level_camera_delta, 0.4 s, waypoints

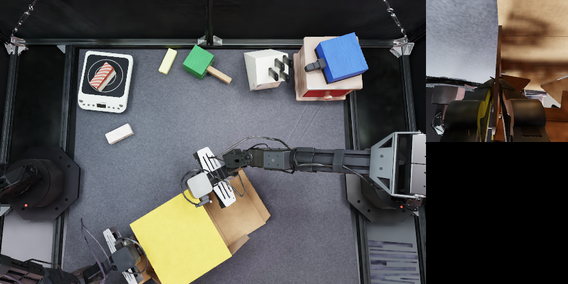R -57 790 -13, -67 67 -33, 47 4 -88, 3. L -162 823 -136, 67 63 39, -51 -1 86, 0. Camera 857, 0 99 14, 100 0 0

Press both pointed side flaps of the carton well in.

R503503504500501499497 L501500508502498500500
